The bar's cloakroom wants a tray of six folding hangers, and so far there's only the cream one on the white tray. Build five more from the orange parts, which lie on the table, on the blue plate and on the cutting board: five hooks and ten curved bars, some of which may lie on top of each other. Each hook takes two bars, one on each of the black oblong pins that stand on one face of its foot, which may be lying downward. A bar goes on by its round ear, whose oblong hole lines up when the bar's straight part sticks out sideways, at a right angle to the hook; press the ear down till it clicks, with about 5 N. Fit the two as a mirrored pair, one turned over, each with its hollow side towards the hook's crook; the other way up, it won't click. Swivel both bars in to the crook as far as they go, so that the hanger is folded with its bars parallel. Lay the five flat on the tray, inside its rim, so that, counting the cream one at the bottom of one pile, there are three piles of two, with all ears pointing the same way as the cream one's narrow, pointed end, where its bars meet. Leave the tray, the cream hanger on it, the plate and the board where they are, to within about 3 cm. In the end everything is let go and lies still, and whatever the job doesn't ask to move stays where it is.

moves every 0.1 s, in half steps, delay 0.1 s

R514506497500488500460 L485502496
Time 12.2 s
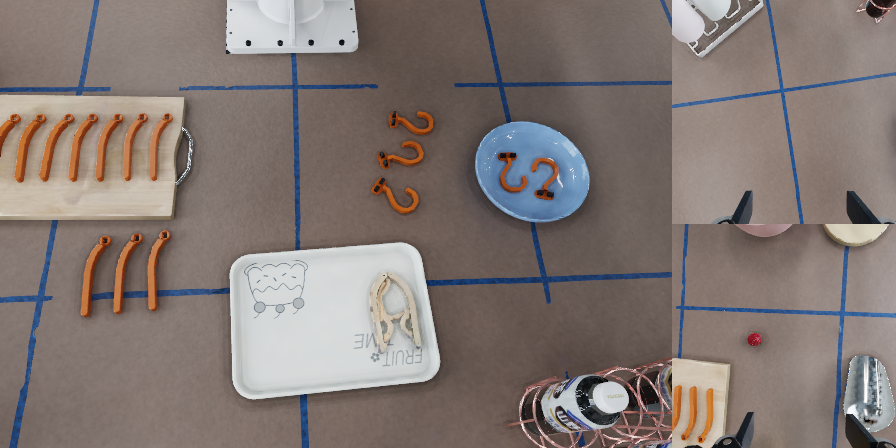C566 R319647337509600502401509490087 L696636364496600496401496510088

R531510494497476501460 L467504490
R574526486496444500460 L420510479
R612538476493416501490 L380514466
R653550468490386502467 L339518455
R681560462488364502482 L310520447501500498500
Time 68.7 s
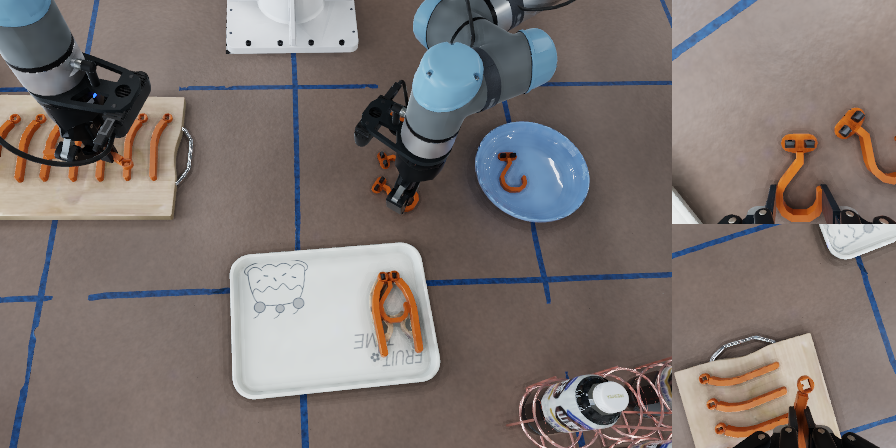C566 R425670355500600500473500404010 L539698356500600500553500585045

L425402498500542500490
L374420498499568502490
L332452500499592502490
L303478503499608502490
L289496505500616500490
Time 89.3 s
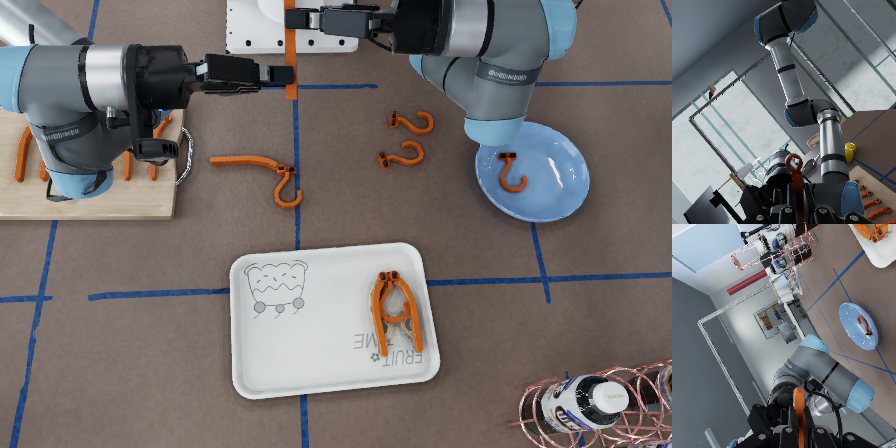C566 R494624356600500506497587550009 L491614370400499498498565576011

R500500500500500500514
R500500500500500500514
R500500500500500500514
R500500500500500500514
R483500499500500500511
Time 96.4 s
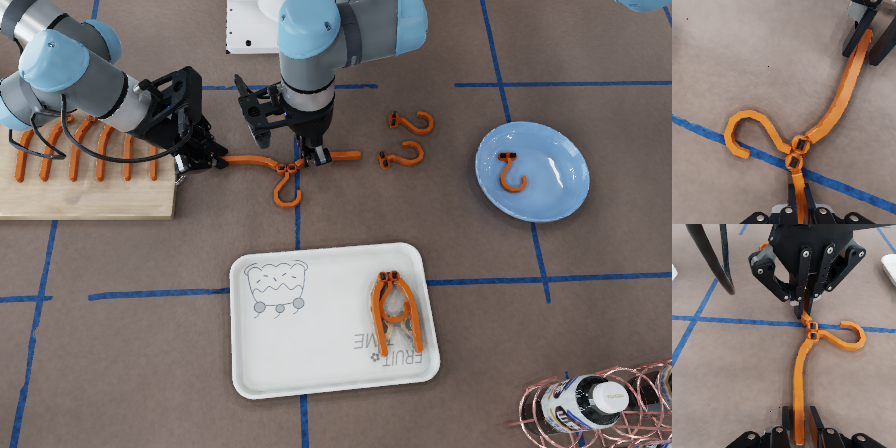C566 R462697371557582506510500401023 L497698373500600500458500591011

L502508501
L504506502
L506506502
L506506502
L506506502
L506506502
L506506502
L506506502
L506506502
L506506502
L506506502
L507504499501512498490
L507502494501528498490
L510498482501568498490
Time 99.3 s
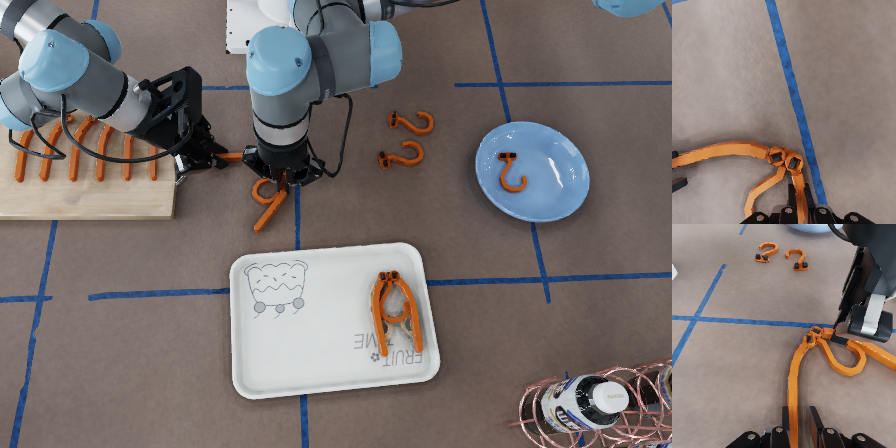C566 R462697371557582506510500401023 L488698359500600500596500471011

L431498514500708500490
L439498520500682500490
L454498517500642500490
L466500514500600500490
L479500508500562500490
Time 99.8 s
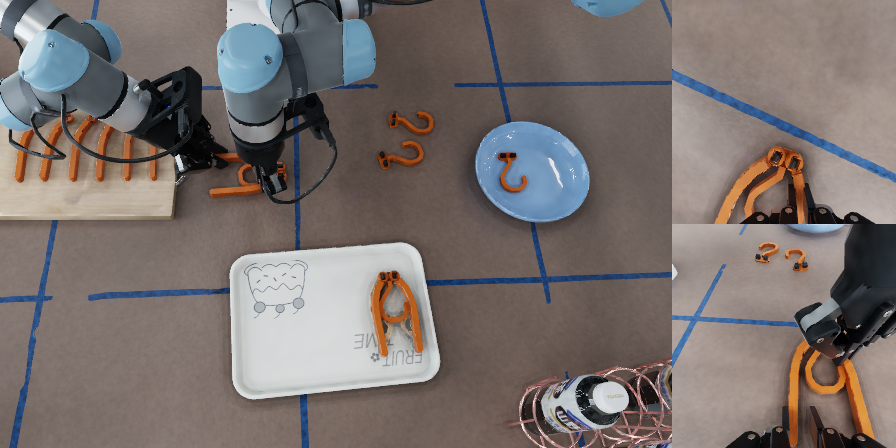C566 R462697371557582506510500401023 L479698360500600500541500409011

L489500504500532500490
L494500504502516501490
L496500505502508501490
L498500506
L498500506
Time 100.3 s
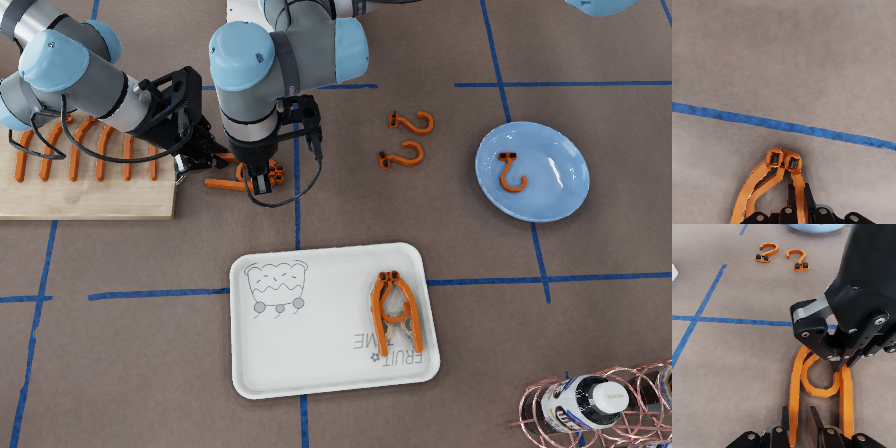C566 R462697371557582506511500401023 L478698360501600500522499402011

L498500506
L498500506
L498500506
L498500506
L498500506
L498500506
R501500498498500499505 L498500506
R501498498498500499505 L498500506
R501498498498500499505 L498500506
R501498498498500499505 L498500506
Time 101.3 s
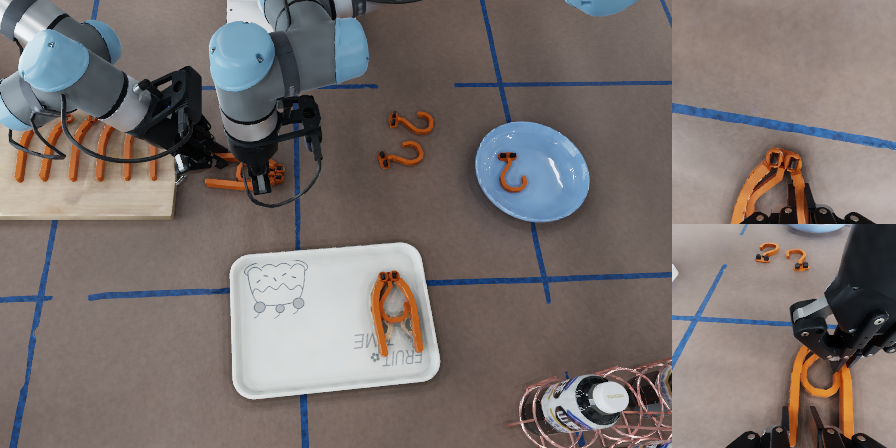C566 R462697371557582506511500401025 L478698360500600500521500402011

R490486498 L498500504
R481474498
R452442495 L499482502
R424414489 L499464502
R384404492492486508495 L506424481500482500490
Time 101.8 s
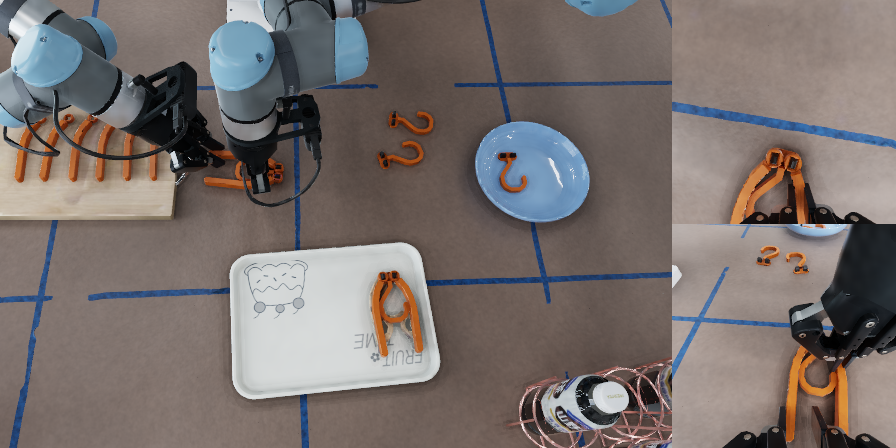C566 R460694371557582506511500401028 L477697360500600500521500402011

R351402497485474515495 L513392460500462500490
R323428511472448525495 L526404409498418499490
R300454519461428535490 L537428368498380499490
R289478525454412541500 L541458337498352499490
R281492528452402547500 L550482317500332500490
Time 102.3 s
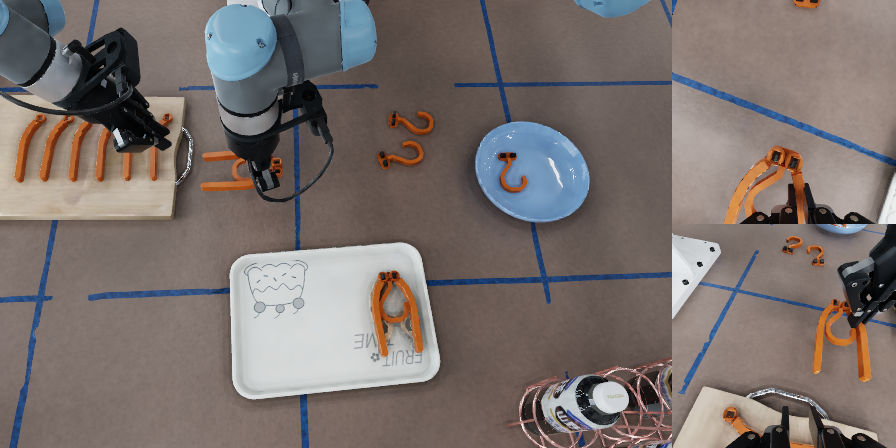C566 R438682371548587506529491405023 L479686353500600500547500412011

R276500530455394548500 L552494307500324500490
R274504529462388549504 L555500301500318500490
R273504531467386551505 L553502305498322499490
R273504531473384552505 L551504309498326499490
R299522527478396547505 L544502341498356499490
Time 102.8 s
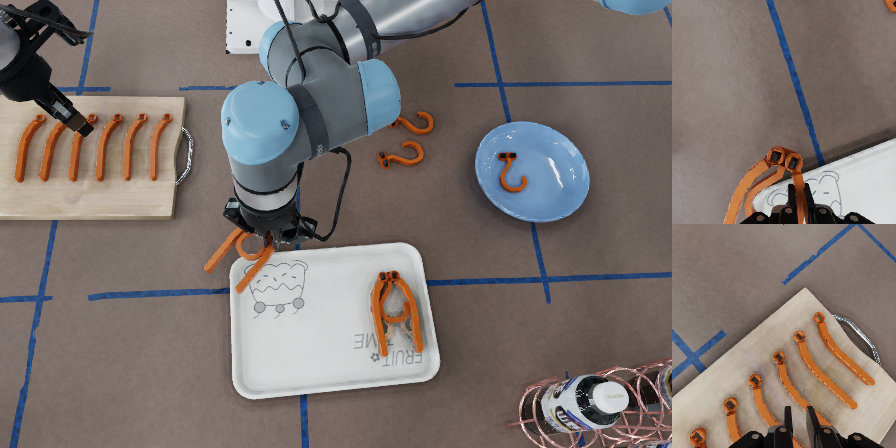C566 R404682375522597504577485438020 L486685325500600501598500483011

R325540523483410540500 L535500372498386499490
R377554517489436530500 L526498413498424499490
R423560513494460519500 L517496444500454500490
R457548508497478512500 L512496468500474500490
R476534505499490506500 L509494480500488500490
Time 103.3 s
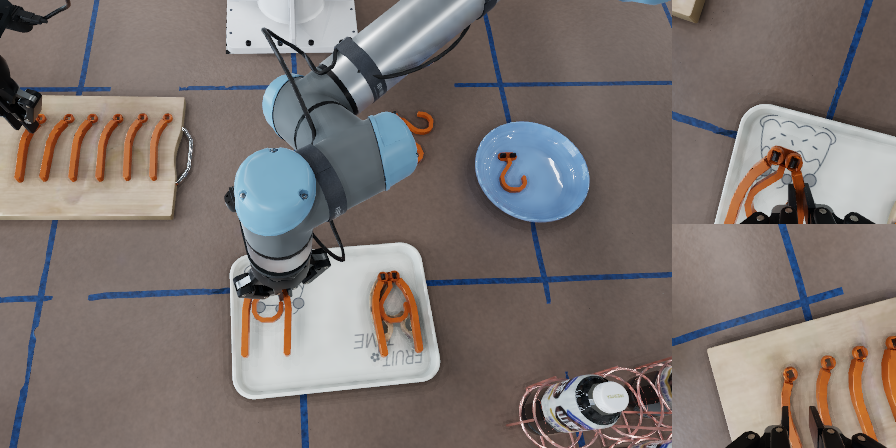C566 R381688378502600500597498476023 L491686309500600501593499537011

R489520504 L506494487498494499490
R494512504 L505494489
R497506503 L504496491
R498504504 L503496493
L502498496
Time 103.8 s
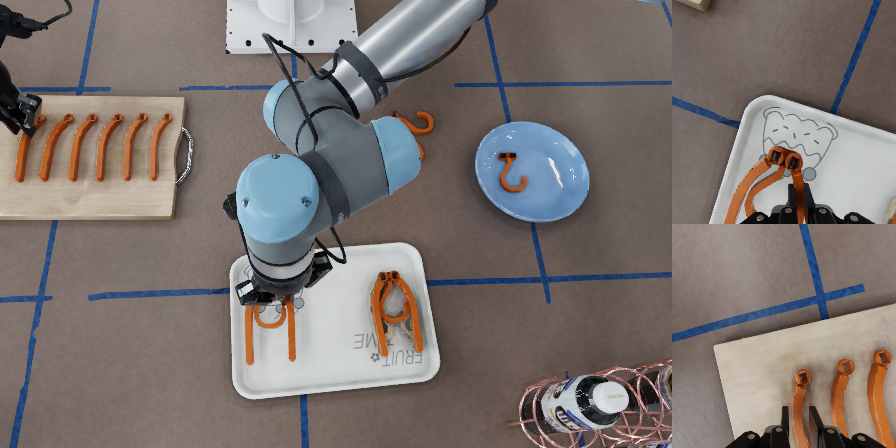C566 R379691378500600500598500479023 L492686307500600500591499541011

hold
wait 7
R500506500 L501518503502496501490
R502512501500498500500 L501532503502494501490
R501518503 L501550503502492501490
R501524503 L498562504500492500490
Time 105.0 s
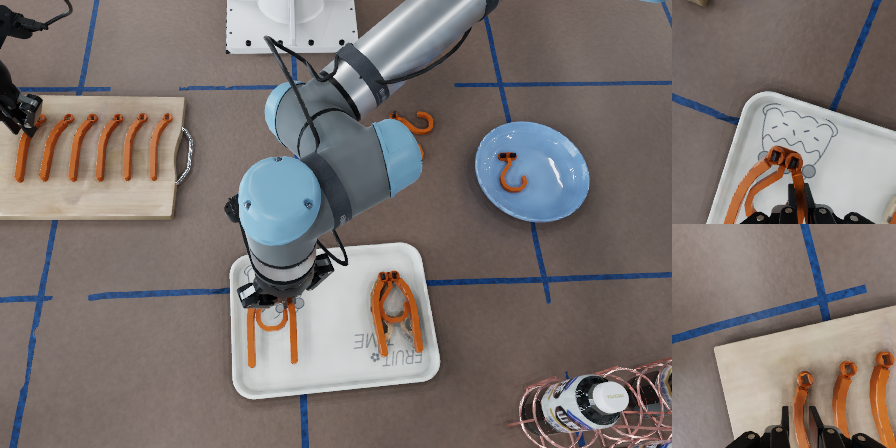C566 R379692379500600500598500479023 L492687306501600500591499542011

R504520502 L497558503500494500490
R502514501 L497552501
R502508501500498500489 L497542501
R502504501500498500489 L497532501
R503502499500498500476 L497522501
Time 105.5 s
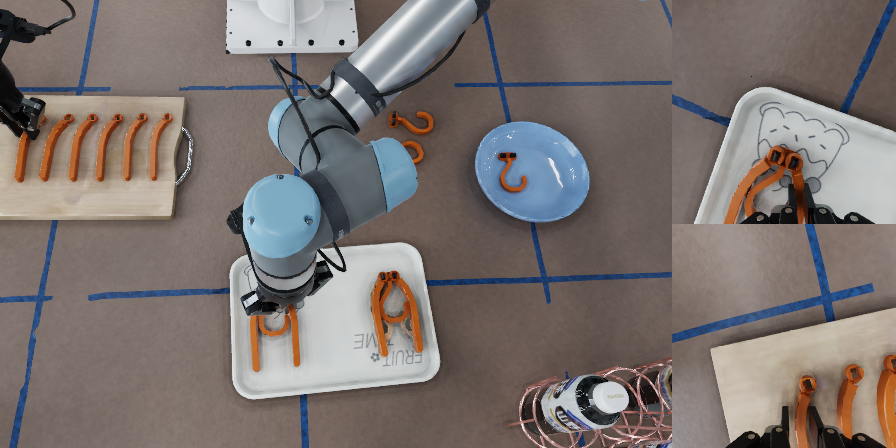C566 R379694379500600500598500479023 L492695307501600500590499544011

R503502499500498500476 L497514501
R503502499500498500482 L497508501
R502502501500500500487 L497504501
R500486500500500500489
R500470500500500500489
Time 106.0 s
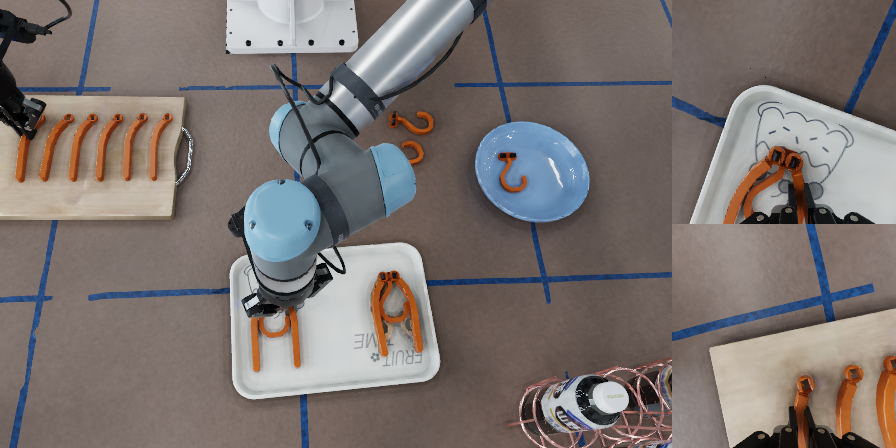C566 R379694379500600500598500480010 L492697307501600500590499544011

R512432498500520500489
R522396499500540500490
R547398496500580500490
R567408496500614500490
R583426494500640500490
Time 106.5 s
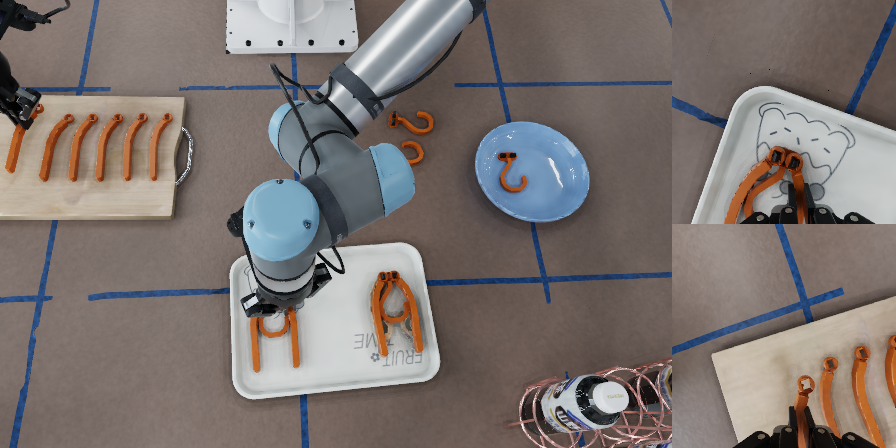C566 R382685379500600500594500466010 L492697307501600500590499544011

R597440492498656499490
R602448491498664499490
R604452490498668499490
R601456493500664500490
R597458492500658500490
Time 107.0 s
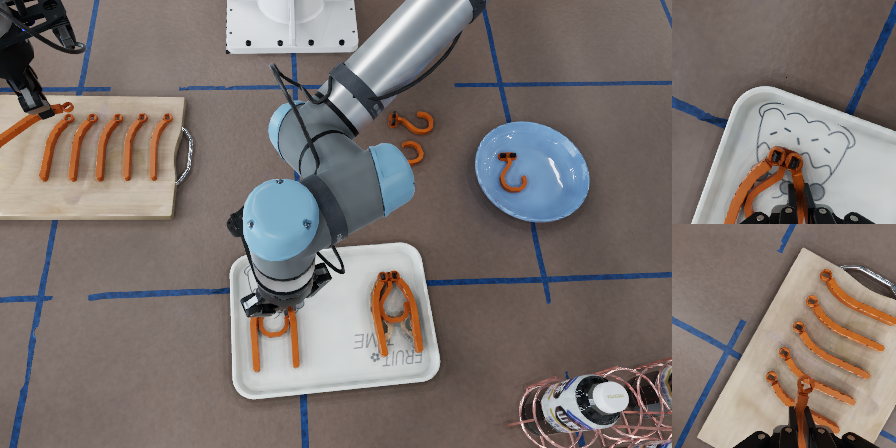C566 R396676377500600500542500409010 L492697307500600500590499544011

R580466495500630500490
R563472494500604500490
R542482498500568500490
R525488498500542500490
R513492499500522500490
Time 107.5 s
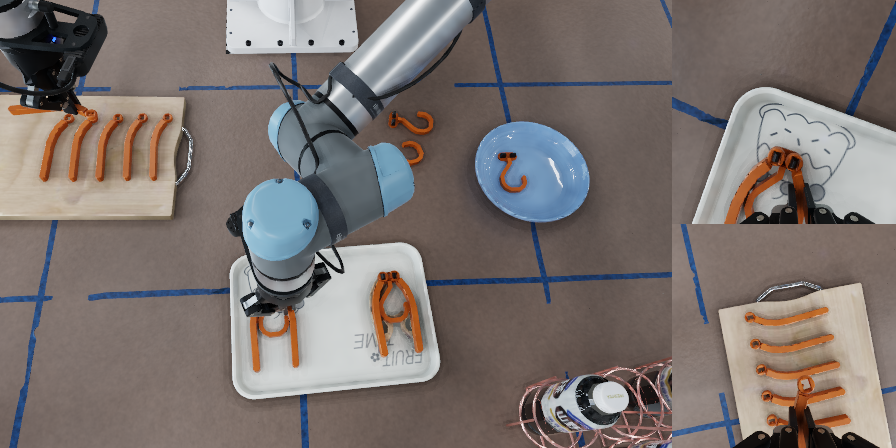C566 R407671376500600500480500402010 L492697307500600500590499544011

R506494501500510500490
R502496501
hold
hold
hold
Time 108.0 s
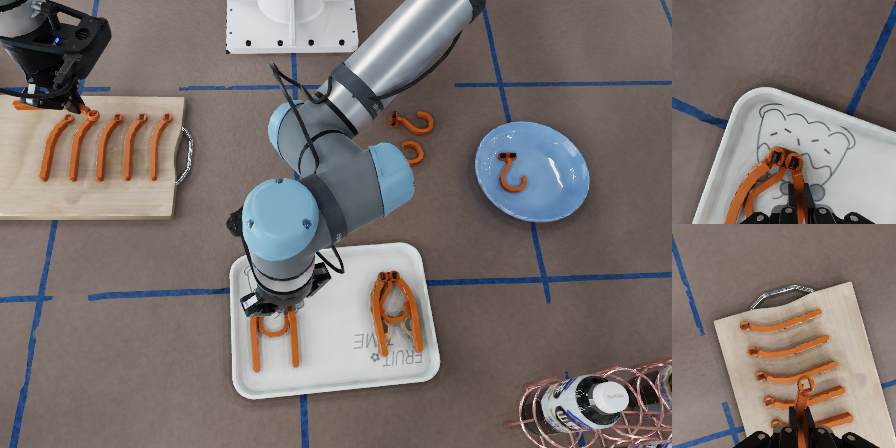C566 R408671376500600500473500404010 L492697307500600500590499544011

hold
L501500498500500500514
L501498498500500500507
L501498498500500500507
L501498498500500500507
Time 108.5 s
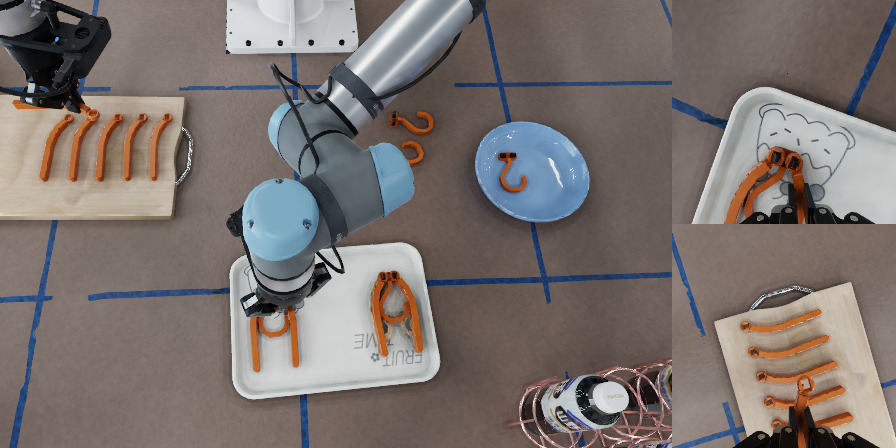C566 R409670376500600500473500404010 L492697307500600500590499544013

L501482498
L501466498
L515434520500492500500
L529406543500486500500
L558420588500472500500
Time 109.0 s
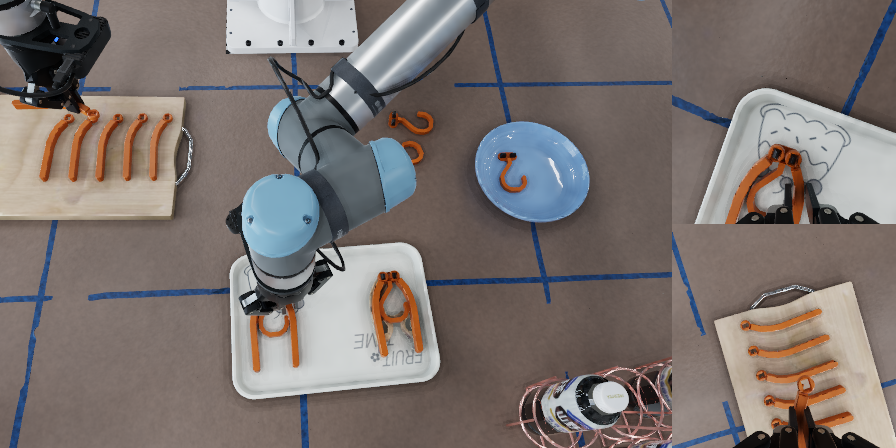C566 R408670377500600500473500404010 L492694307501600500589499545017

L585440626500460500500
L605466656500450500500
L617486679500446500500
L621498691500442500500
L623502694500442500500
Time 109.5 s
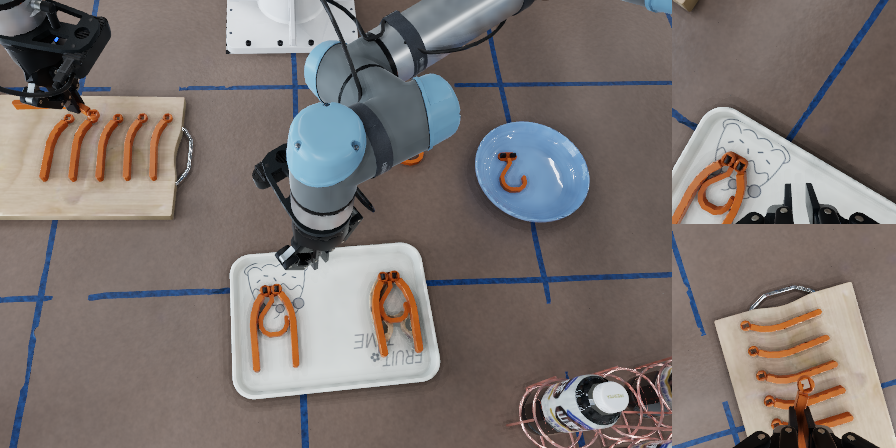C566 R408670377500600500474500404010 L505686325500600500578499562017

L625504695500440500500
L625504695500440500500
L625504695500440500500
L625504695500440500500
L612522676500446500500
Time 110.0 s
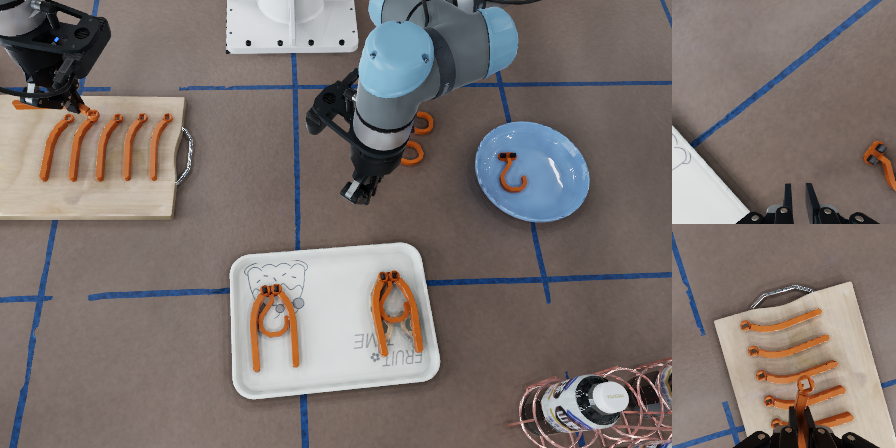C566 R408671376500600500473500404010 L524686353500600500555500583017

L599540655500452500500
L568552610500468500500
L542560570500480500500
L522548540500490500500
L508532521
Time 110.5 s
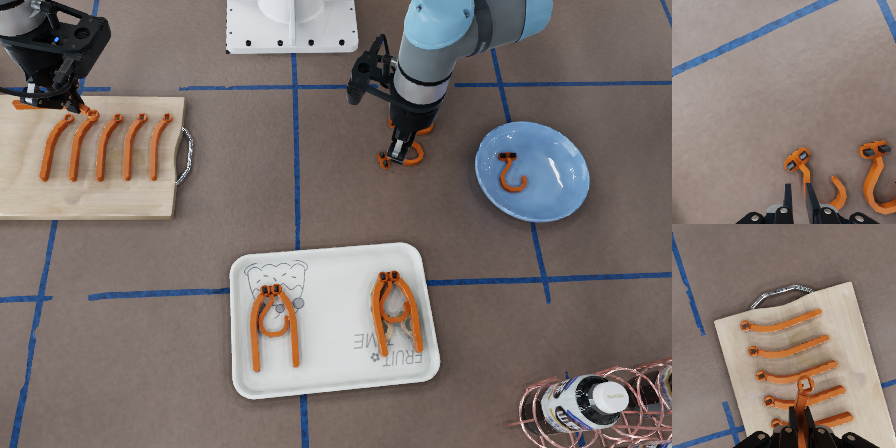C566 R408671376500600500473500404010 L537692373500600500536500593017

L503520512
L501510507
L499506506
L498504504
L498502504
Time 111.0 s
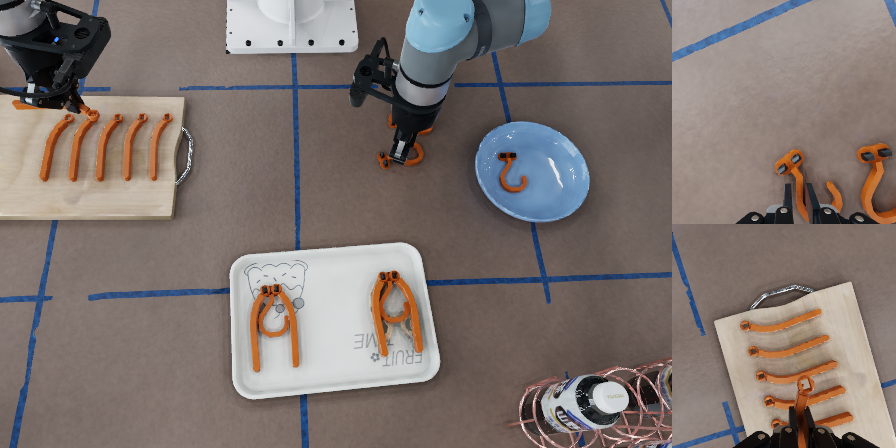C566 R408671376500600500473500404010 L538695375500600500535500594017

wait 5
L500506500
L500512500
L500518500
L502524501
L502520501
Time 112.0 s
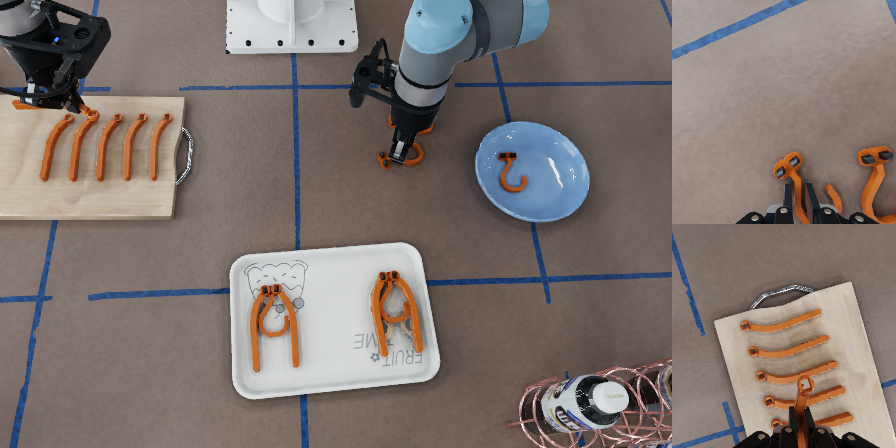C566 R408671376500600500473500404010 L538697376500600500535499594017

L500514500
L500508500500498500493
L500504500500498500493
L500502500500498500483
L500502500500500500483
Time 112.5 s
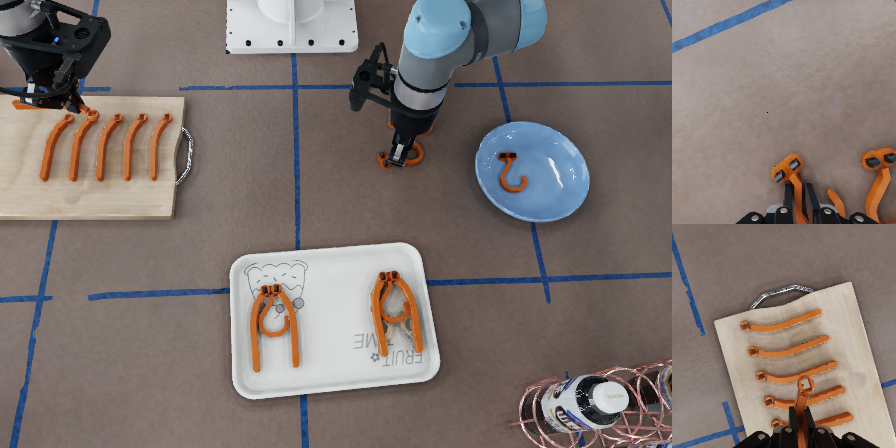C566 R408671376500600500473500404010 L538698376500600500534499594015

L500502500500500500489
L500502500500500500490
L500484500500500500494
L500468500500500500495
L486428496500516500495
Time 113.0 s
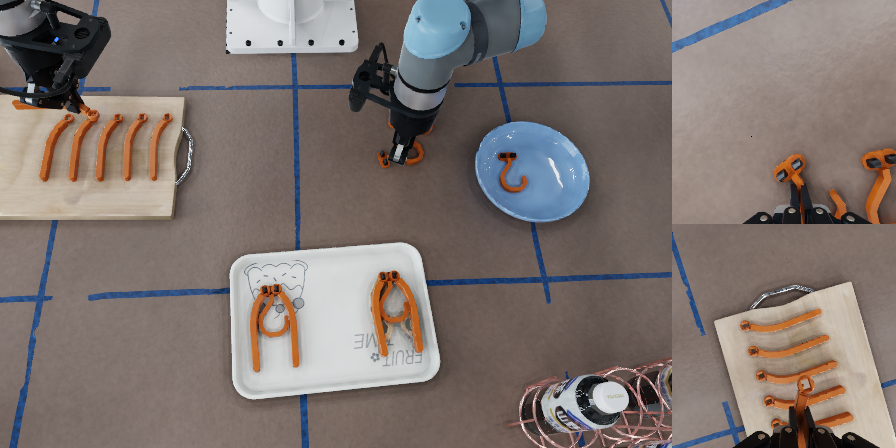C566 R408671376500600500473500404010 L538698376500600500534500594006

L473392491500530500495
L440402478500572500495
L406424471499608502495
L381454462499638502495
L366478458499656502495
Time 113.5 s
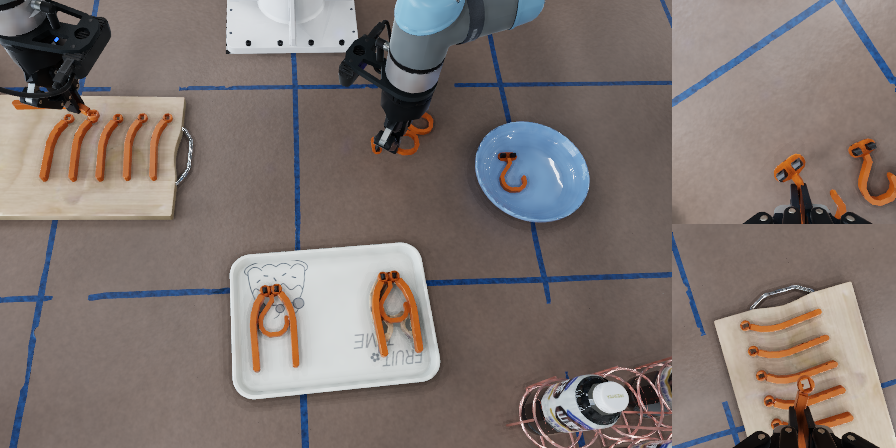C566 R408671376500600500473500404010 L532687374500600500557499582006

L358492456500666500495
L351500456500672500495
L349502457500674500495
L349504457500676500495
L361522460500660500495
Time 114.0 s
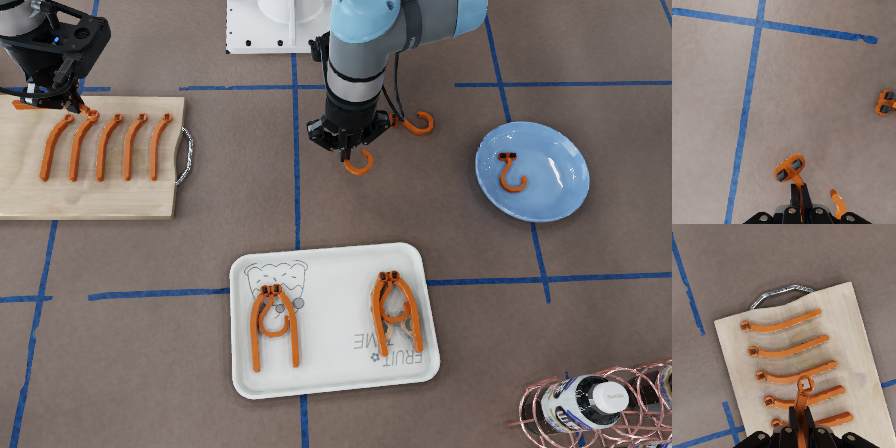C566 R408671376500600500473500404010 L511686368500600500599500512006

L373542465500646500495
L406560475500606500495
L439572485500568500495
L466566492500538500495
L483558495500518500495
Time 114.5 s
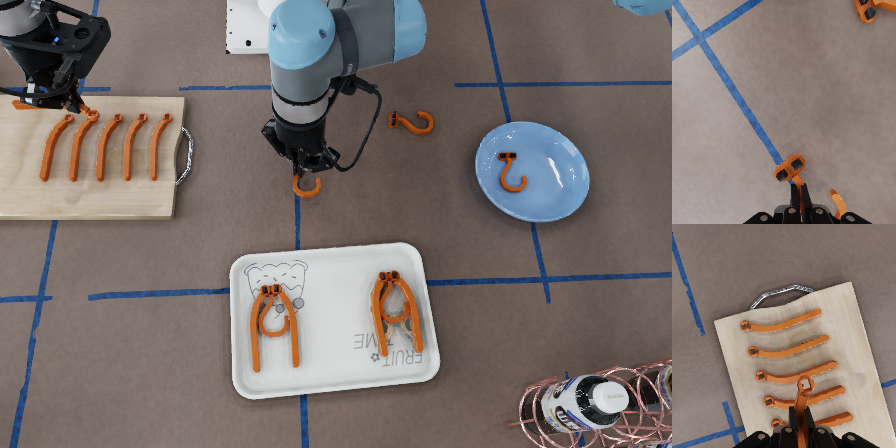C566 R408671376500600500473500404010 L494692363500600500586500448006

L492540499500508500495
L494524498
L496512498
L498504499
hold
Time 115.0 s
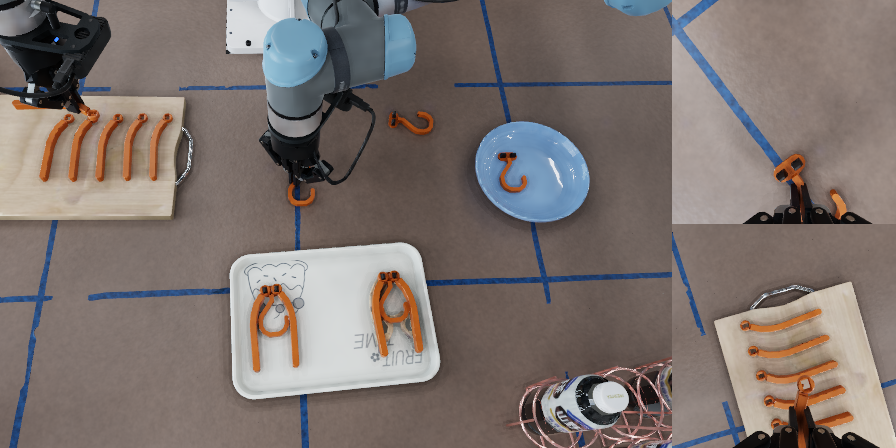C566 R408671376500600500473500404010 L493699363500600500583500444006

hold
hold
L499500502500502500514
L499498502500502500511
R516502498 L499498502500500500511
R531506498 L500498500500500500511
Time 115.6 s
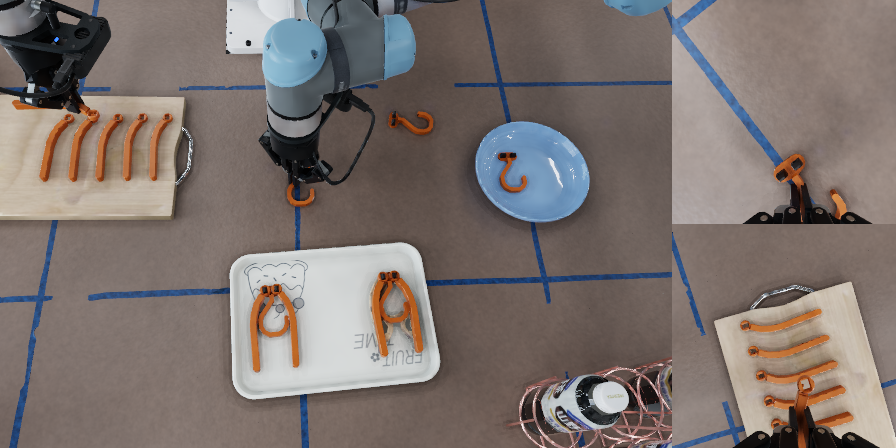C566 R408671376500600500473500404010 L493699363500600500583500443010

R573514497 L500482500
R611524495 L500466500
R651532493 L515428500
R680538492 L531392498
R697540491 L585392495
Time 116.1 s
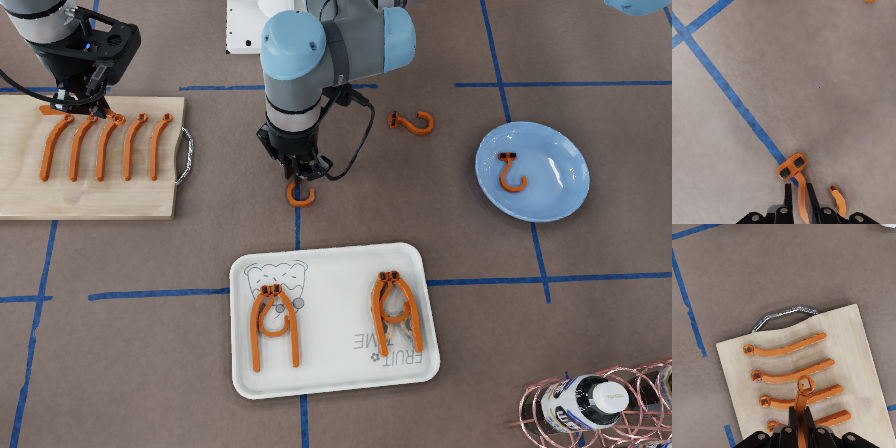C566 R420673376500600500473500404010 L493695363500600500582500443017

R708542491 L632400498
R715542492 L673420498
R716542493 L698436500
R716542493 L711444499
R718542493 L718450500
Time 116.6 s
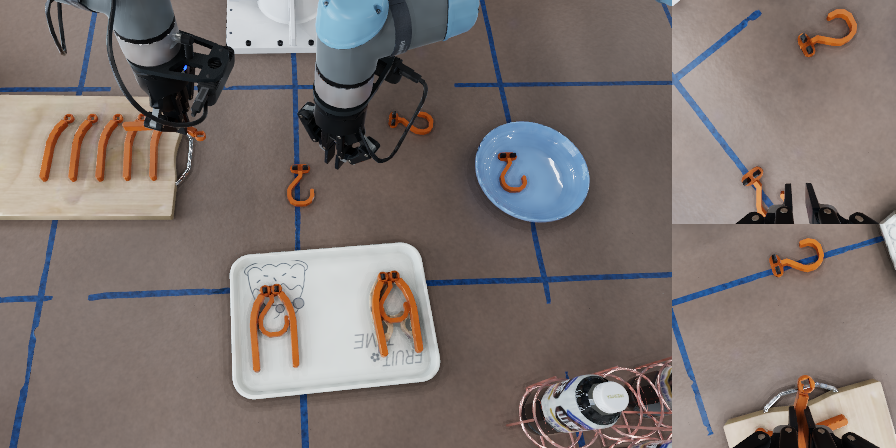C566 R451679374500600500473500404010 L512681363500600500582500443017

R700554494 L720452501
R685566494 L721454501
R636570497 L712456502
R592570498 L704458501
R554552501 L668464500
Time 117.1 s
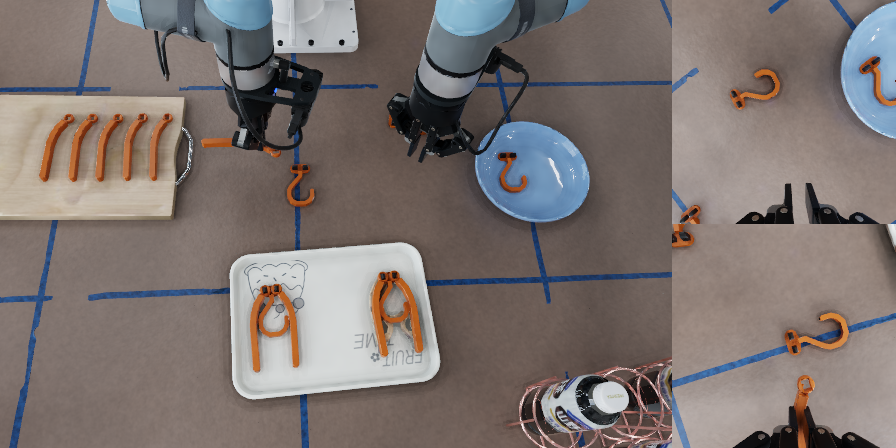C566 R479687373500600500473500404010 L545675363501600500582500443017

R528536501 L633470500
R514520502 L587480500
R508512501 L553486499
R504506502 L529492497
R504504502 L514494497
